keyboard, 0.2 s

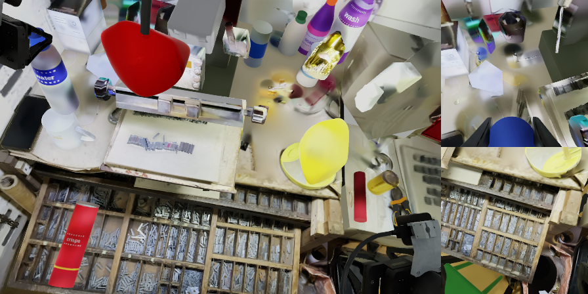R 315 477 72, -21 80 56, 97 13 19, 98. L -272 392 417, 33 55 76, 92 -2 -39, 29. Camera 732, 12 87 48, 99 -13 0

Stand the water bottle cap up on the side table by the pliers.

R> a3 f4 w2 i1 q2 j1 L> d5 r4 s17 e2 x29
